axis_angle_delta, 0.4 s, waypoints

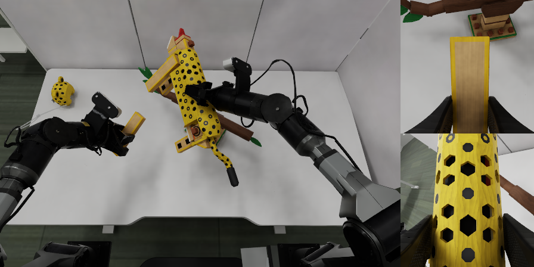R 382 -2 308, 50 75 -43, 32 -63 -71, 62. L 301 192 224, 41 -44 -80, -67 -74 6, 31. Camera 4 -2 856, 43 -1 -90, 2 -100 2

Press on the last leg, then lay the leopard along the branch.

right gripper: 2.1
left position: -2.6 -6.6 5.5; rotation: -0.19 -0.48 -0.86 20.8; gripper: 0.0
